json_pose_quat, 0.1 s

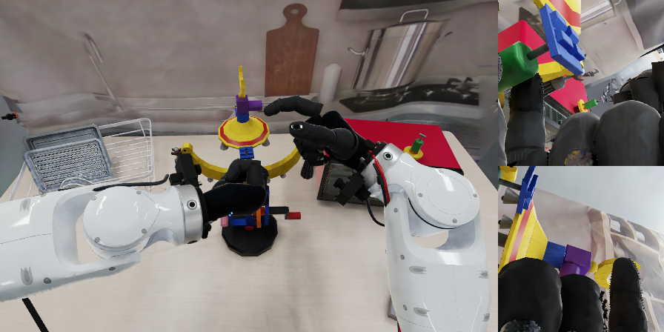R 417 -50 439, -27 82 50, -90 -40 18, 51, tips -23 -121 197, -14 -193 196, -4 -127 90, 6 -125 86, 10 -127 69. L 439 1 330, 96 0 -28, 0 -100 2, 13, tips -17 146 187, -15 162 177, -11 134 94, -1 132 80, 10 126 67. Camera 95 -10 697, 69 2 -72, 0 -100 -3
{"right": {"position": [0.417, -0.050, 0.439], "rotation": [0.434, -0.371, 0.335, 0.750], "gripper": 0.051, "thumb": [-0.023, -0.121, 0.197], "index": [-0.014, -0.193, 0.196], "middle": [-0.004, -0.127, 0.090], "ring": [0.006, -0.125, 0.086], "little": [0.010, -0.127, 0.069]}, "left": {"position": [0.439, 0.001, 0.330], "rotation": [0.008, 0.799, 0.006, 0.601], "gripper": 0.013, "thumb": [-0.017, 0.146, 0.187], "index": [-0.015, 0.162, 0.177], "middle": [-0.011, 0.134, 0.094], "ring": [-0.001, 0.132, 0.080], "little": [0.010, 0.126, 0.067]}}

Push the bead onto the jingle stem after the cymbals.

{"right": {"gripper": 0.053}, "left": {"position": [0.439, 0.001, 0.334], "rotation": [0.008, 0.799, 0.005, 0.601], "gripper": 0.000, "thumb": [-0.018, 0.147, 0.187], "ring": [-0.001, 0.132, 0.079]}}
